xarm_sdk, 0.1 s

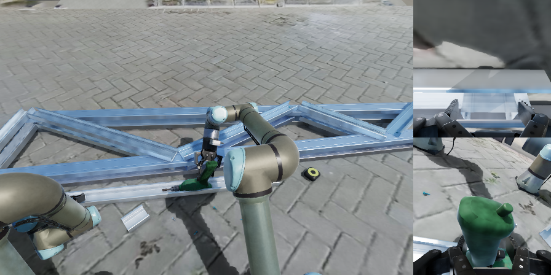R 505 9 122, -76 17 -63, -8 93 35, 61. L 448 649 45, 70 6 -71, -9 100 0, 87. Camera -112 15 985, 71 -1 -71, -3 -100 -1
right.set_servo_cartesian([504.6, 8.8, 121.9, 150.7, -44.1, -153.7])
right.set_gripper_position(592)
left.set_servo_cartesian([447.8, 648.6, 44.9, -179.9, 45.0, -174.8])
left.set_gripper_position(847)

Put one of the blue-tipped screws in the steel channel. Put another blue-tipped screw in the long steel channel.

right.set_servo_cartesian([514.4, 6.2, 128.4, 150.6, -44.2, -153.6])
right.set_gripper_position(703)
left.set_servo_cartesian([428.7, 645.7, 87.7, -179.9, 45.0, -174.8])
left.set_gripper_position(850)
